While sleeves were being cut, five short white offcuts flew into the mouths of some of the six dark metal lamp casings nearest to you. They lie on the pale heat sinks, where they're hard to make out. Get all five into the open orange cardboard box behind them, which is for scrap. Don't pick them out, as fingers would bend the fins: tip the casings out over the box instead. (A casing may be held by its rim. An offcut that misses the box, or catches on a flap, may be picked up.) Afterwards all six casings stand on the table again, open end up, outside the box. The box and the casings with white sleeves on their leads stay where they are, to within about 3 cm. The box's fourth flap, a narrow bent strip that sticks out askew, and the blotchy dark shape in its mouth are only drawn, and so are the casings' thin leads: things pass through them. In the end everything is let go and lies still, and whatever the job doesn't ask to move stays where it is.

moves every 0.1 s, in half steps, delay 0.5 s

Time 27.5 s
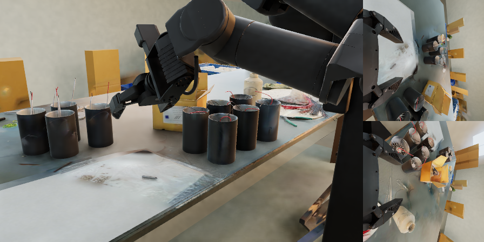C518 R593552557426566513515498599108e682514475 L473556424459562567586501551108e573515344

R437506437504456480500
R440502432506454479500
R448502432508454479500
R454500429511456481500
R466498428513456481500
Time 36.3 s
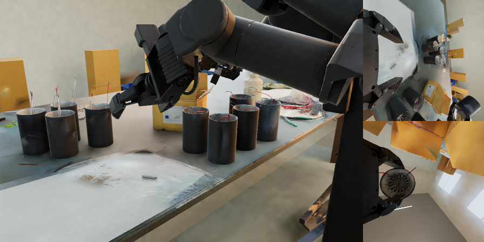C518 R494523556407464503532415458087e607482553 L473556424459562567586501551108e573515344

R500494504502502506490
R498490500
R498488500
R498488500
R498488500
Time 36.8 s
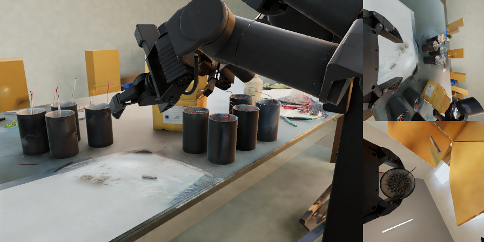C518 R494524551415449485549436440087e601494549 L473556424459562567586501551108e573515344

R498490500
R498494500
R500496500
hold
hold
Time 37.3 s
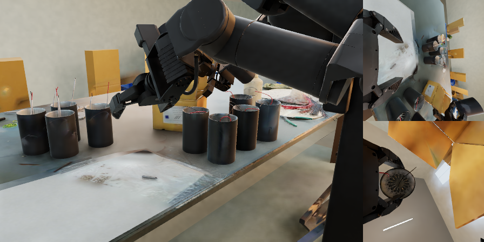C518 R494524552416448485549437440087e601496548 L473556424459562567586501551108e573515344

hold
R498496506491502493490
R497494510483504487490
R499492514472506480490
R499494516464506475490
R503492516460506475490e560460517
R507492513460508475490e563464513
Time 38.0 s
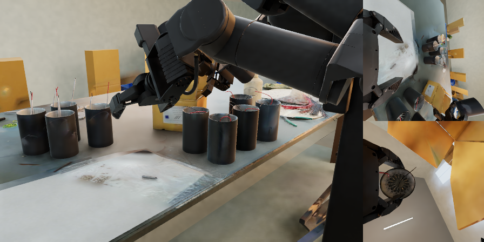C518 R494523552416448486549437440087e602495549 L473556424459562567586501551108e573515344

R515496511458508477490
R515496509458506477490
R523500508456504479490
R531500508456504479490
R550506504456504479490
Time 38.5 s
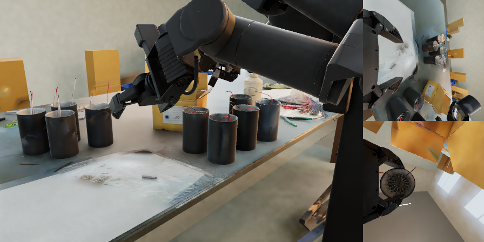C518 R493523556406466505529413460087e612485553 L473556424459562567586501551108e573515344

R566504501456504481490
R582508498456504481490
R590506495457504483490
R583508487455506484490
R573508484455508484490
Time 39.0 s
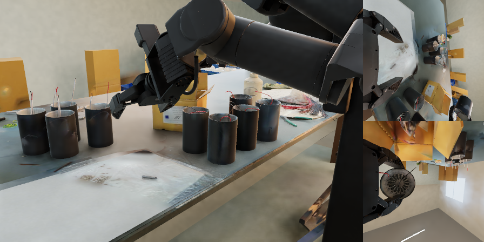C518 R499526559402493519506400497087e628477553 L473556424459562567586501551108e573515344

R552510470457508483490
R533512463458510481490
R516514449460512481490
R507516439460512481490
R506522421460512479490
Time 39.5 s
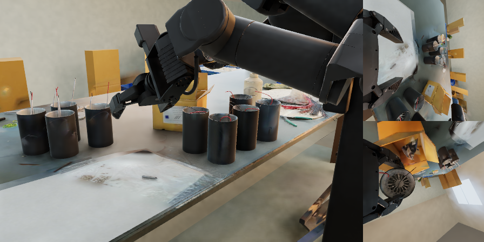C518 R520531559405521522488408537087e655475545 L473556424459562567586501551108e573515344

R505522413462514479490
R508520403464512481490
R514520401466512481490
R520526402466514479490
R520532402466514479490
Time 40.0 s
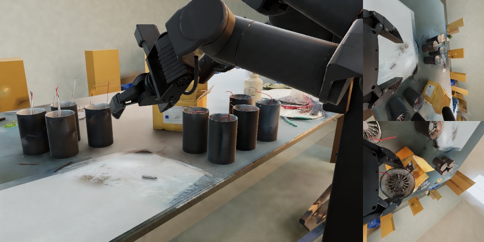C518 R529539547416551520480437575087e661475541 L473556424459562567586501551108e573515344

R507554417468514480490
R494574428467514483490
R488594451468516480490
R489604461468516480490
R494596478477514484490
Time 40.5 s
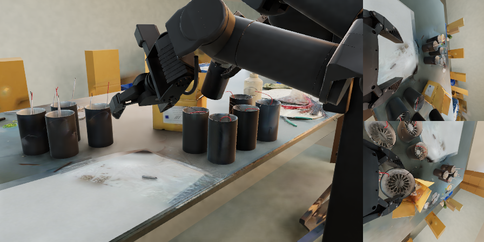C518 R535547524432572512484469594087e646470549 L473556424459562567586501551108e573515344

R503588488483510487490
R503574492489506493490
R505564492494502496490
R505544492
R505530492
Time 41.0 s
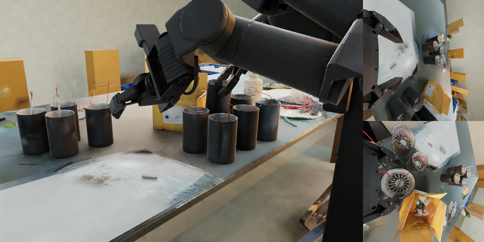C518 R532566513443582502494493600087e629471554 L473556424459562567586501551108e573515344

R502518494
R502514494
R502508494
R501504492
R501504492
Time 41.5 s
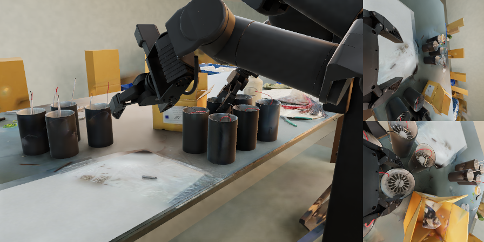C518 R532581513447585500498499600087e623478554 L473556424459562567586501551108e573515344

R501504492
R504504494
R504502496
R504502498
R504502498
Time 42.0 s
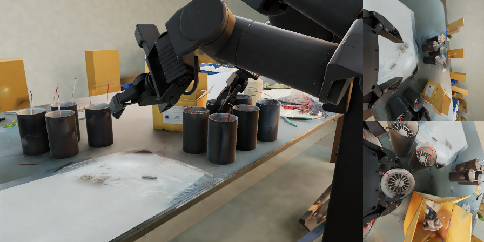C518 R532582513447585499498499600087e622479554 L473556424459562567586501551108e573515344

R504502498500500498521
R504502498500500498521
R502502498500500500518
R500500502500500500510
hold
hold
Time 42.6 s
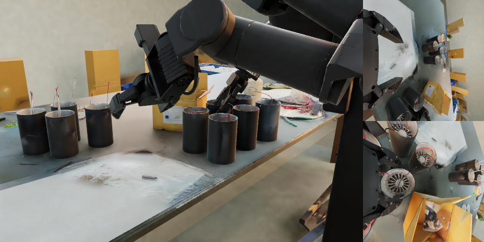C518 R532582512447585499498500600088e622479554 L473556424459562567586501551108e573515344

hold
hold
R498476502
R498452500
R491430489502490502500
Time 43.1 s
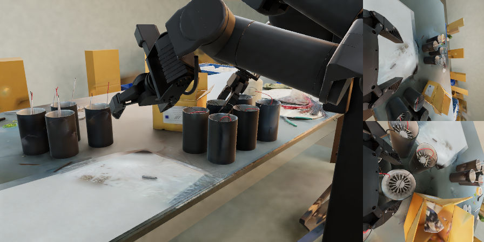C518 R532582512447585498497500600108e622478554 L473556424459562567586501551108e573515344

R488420479502478502500
R481444463502462502500
R479474458504452502500
R482492453504450498500
R478494456504452498500
R475494458506450498500
R475498460506450498500
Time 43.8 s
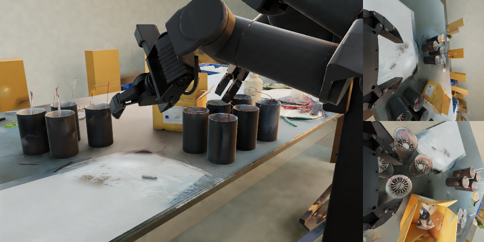C518 R532570508449585493486500599108e623472554 L473556424459562567586501551108e573515344

R471498464504450498500
R471500466504452496500
R468502470506452498500
R464502473506450498500
R466504479506450498500
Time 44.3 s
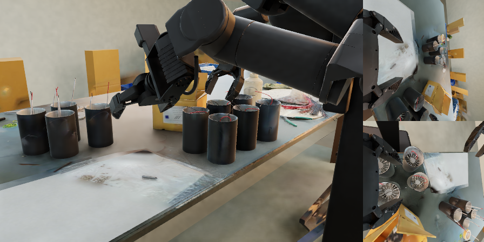C518 R527568494460587471440498580108e609465553 L473556424459562567586501551108e573515344

R466504481506452498500
R473506484506460496500
R475504488506466498500
R481502491504474498500
R487502493502480498500
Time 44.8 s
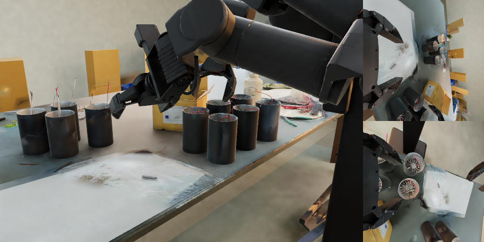C518 R520568487477589461412499548108e595462549 L473556424459562567586501551108e573515344

R492504497502490500500
R498504500
hold
hold
hold
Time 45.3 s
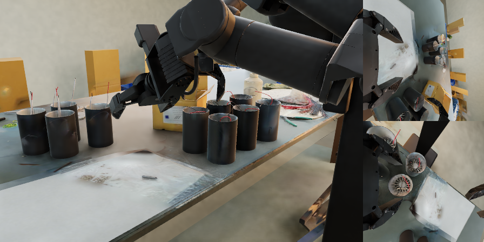C518 R514568483493591460402500518108e583460544 L473556424459562567586501551108e573515344

R498522502
R496540502
R500556500
R502562498
R504560498
R504554496
R502542496
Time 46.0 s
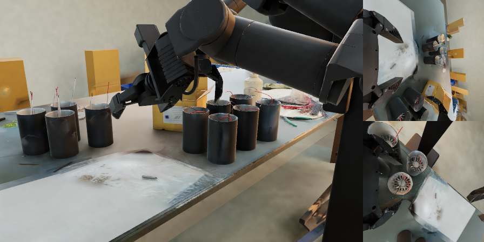C518 R513571484493592460401499515108e581462543 L473556424459562567586501551108e573515344

R502532498e502534502
R502516498e504524504
R502504496
hold
hold
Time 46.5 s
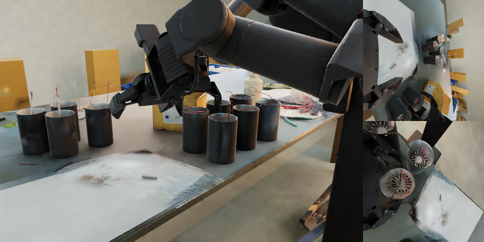C518 R513585484493592460401500515108e578471542 L473556424459562567586501551108e573515344

hold
R500500500500500500460
R500500500500500500460
R500500500500500500460
R502500500500500500460
R502500500500500500460
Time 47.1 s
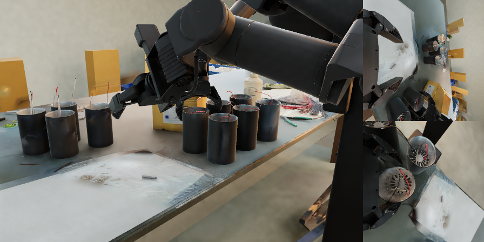C518 R513588483494592460401500515108e578475542 L473556424459562567586501551108e573515344

R500500500500500500460
R500486500
R500472500
R496444498498498504490
R490426499499498508490
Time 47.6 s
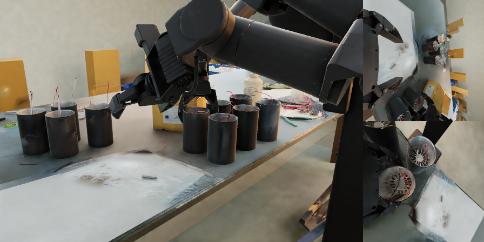C518 R513588483493591460401499515088e578474542 L473556424459562567586501551108e573515344

R488404505502494520490
R491390509505490532490
R496384520507490538490
R500384526507490538490
R503388536507490538490e610462525
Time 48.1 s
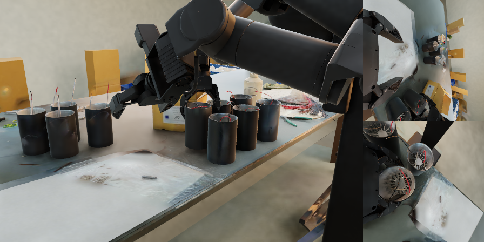C518 R515582483494591460401500515088e581470544 L473556424459562567586501551108e573515344

R505392542509492539490e618476521
R506394546509494539490
R508394546509494541490
R509400558511496543490
R509406563514498545490
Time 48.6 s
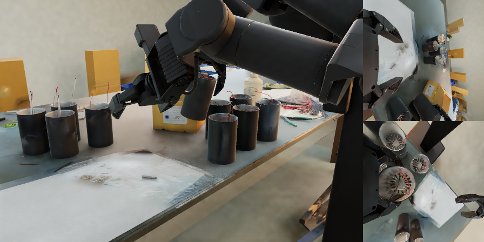C518 R515556488473589463404473506088e599456549 L473556424459562567586501551108e573515344

R510428581516500547490
R511446593516504549490
R516474603515510543490
R518488607517512541490
R511500611517514539490
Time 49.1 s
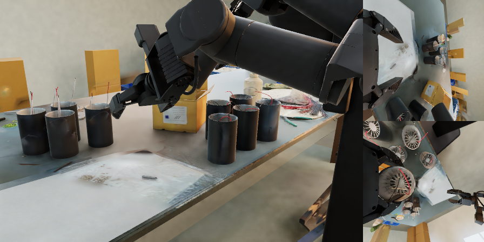C518 R518532501446578469419442496088e630456551 L473556424459562567586501551108e573515344

R503506610515516539490
R474510598515516537490
R449516588517514535490
R425514568518510529490
R414516553516508525490
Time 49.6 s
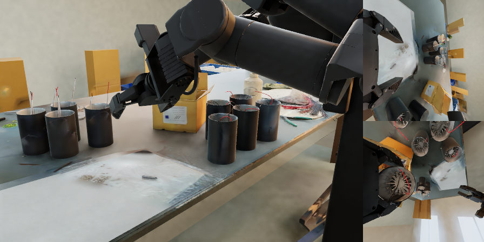C518 R522524525418554483447416486088e657470544 L473556424459562567586501551108e573515344

R403504538518504531490
R400498532523502534490
R417490521525500538490
R437484511525500540490
R462480503527498542490
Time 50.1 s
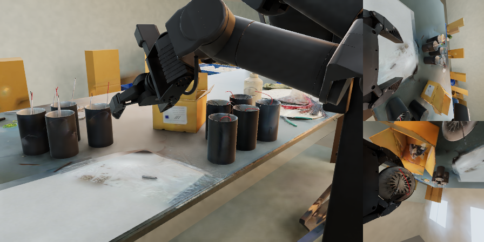C518 R510526548404527501474406478088e649471547 L473556424459562567586501551108e573515344

R476476496527496542490
R490476495527496542490
R495472492528496544490
R501474492528496544490
R503474490527496542490
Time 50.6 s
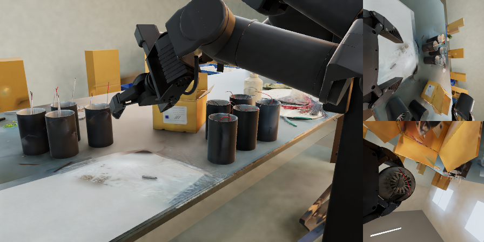C518 R490523555401489505508410457088e620478554 L473556424459562567586501551108e573515344

R503478492521498532490
R504482494516498525490
R502486498509498515490
R498490502504500506490
R500490500
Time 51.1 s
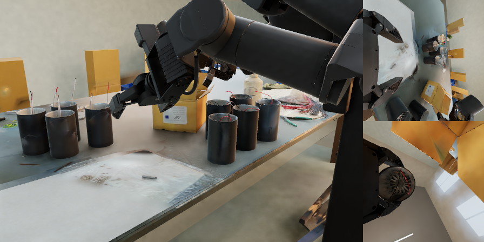C518 R490518554410456495538430440088e609491551 L473556424459562567586501551108e573515344

R500488498
R500488500
R498488500
R500490500
R500492500
